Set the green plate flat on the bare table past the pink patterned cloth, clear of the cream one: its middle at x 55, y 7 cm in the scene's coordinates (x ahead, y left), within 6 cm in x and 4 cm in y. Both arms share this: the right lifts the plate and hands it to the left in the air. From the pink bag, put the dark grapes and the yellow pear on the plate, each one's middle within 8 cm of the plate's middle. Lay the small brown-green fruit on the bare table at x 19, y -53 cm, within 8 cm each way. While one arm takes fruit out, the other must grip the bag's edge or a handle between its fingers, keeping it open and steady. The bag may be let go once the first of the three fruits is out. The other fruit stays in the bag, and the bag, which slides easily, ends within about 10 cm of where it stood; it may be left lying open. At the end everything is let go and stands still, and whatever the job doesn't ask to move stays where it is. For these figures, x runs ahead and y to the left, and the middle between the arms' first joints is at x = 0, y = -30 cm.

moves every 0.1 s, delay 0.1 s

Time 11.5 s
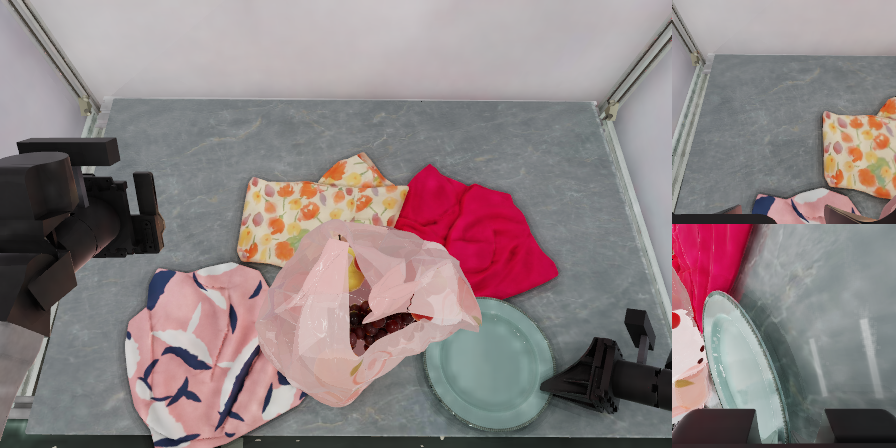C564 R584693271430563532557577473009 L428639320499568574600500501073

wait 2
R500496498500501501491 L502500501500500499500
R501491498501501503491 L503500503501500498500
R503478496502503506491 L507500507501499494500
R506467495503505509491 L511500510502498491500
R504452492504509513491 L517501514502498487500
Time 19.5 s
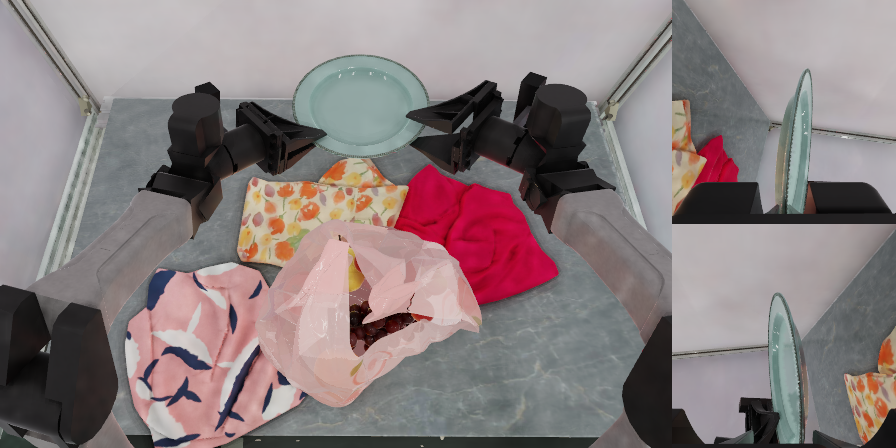C564 R526633357426523563517597484051 L494638358571526565518404520006

L500491499503501499494
L500492499
L500492499
L500492500
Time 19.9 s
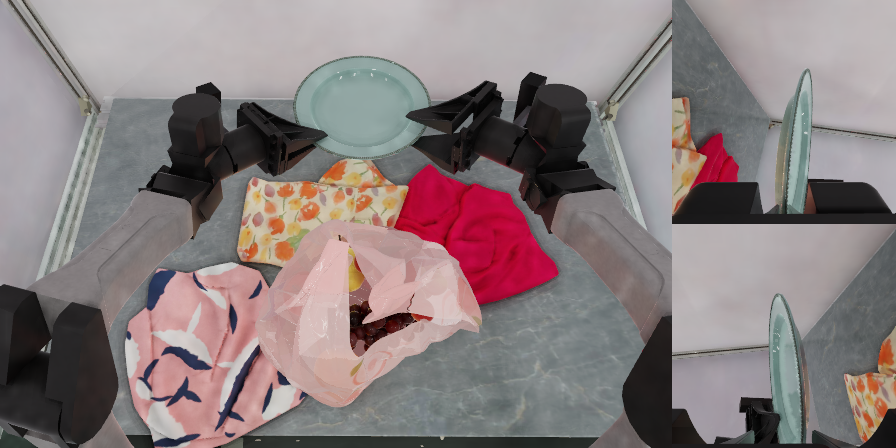C564 R526633357426523563517597484049 L494638358572526564518403519006

R504498496 L499493500
R508497493 L499494500
R514492485500499498500 L493496499501498500494
R519490478501498497500 L487498498501496500494
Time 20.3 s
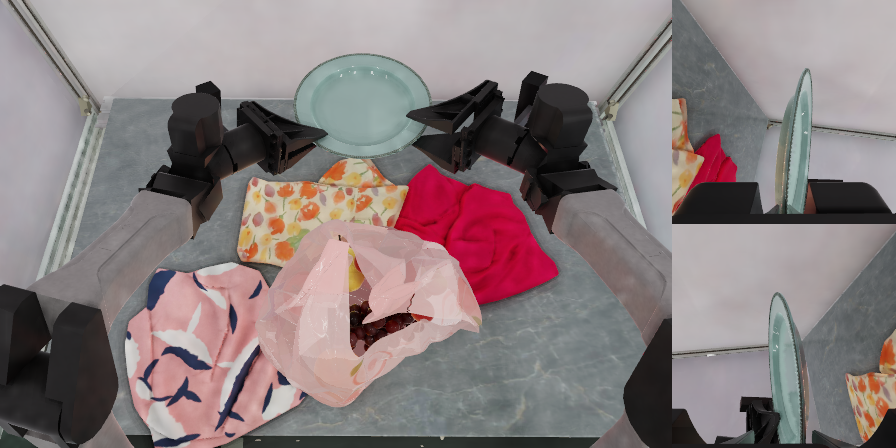C564 R526632356426523563517597485049 L494638358572525564517403518006

R520483474504498491493 L470501497501491500494
R519477472507497486493 L456502496501486500495
R510466470512495478487 L436505498500480501495
R501459470515493472493 L424501502502475500495
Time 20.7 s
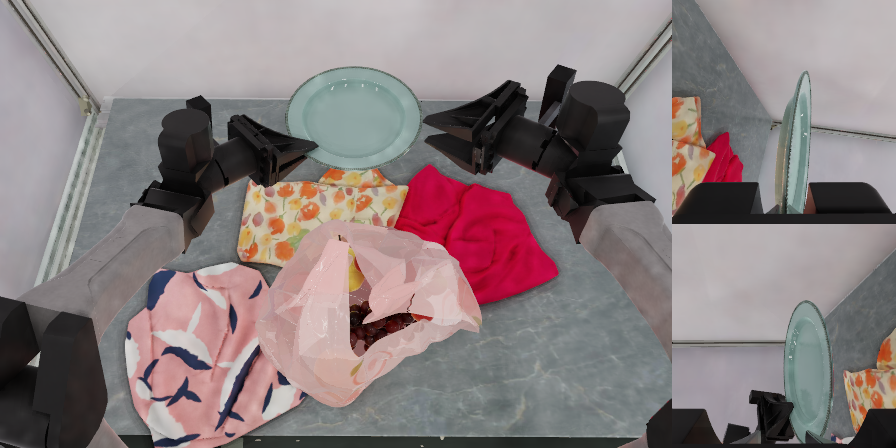C564 R531624349427524564525597493038 L488642354570526567517404520006

R493459468518492468483 L420498503504473500495
R488468464518491465500 L420496503505472500495
R476489459516489463488 L424500502504473500495
R471505460514488461500 L426505502503473499495
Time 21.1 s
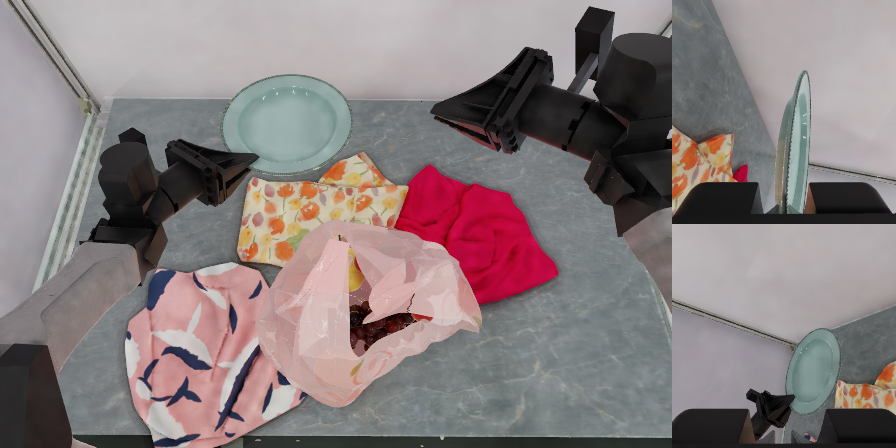C564 R527603340428526564549585520017 L464646352552527581513404524006

R464520463514487461491 L429515501502473499495
R461527465514487461500 L432523500501472499495
R462528467516486462494 L435531500501472499495
R464527469518486462500 L437534501501472500495
